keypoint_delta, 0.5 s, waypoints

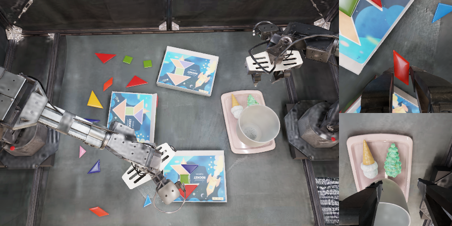R 294 774 414, 2 100 -2, 99 -2 12, 45. L -56 857 159, 0 100 4, -78 2 -63, 20. Camera 918, 0 93 37, 100 0 0

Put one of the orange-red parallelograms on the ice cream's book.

R500500500496500499505500500 L560486496527502517505498506
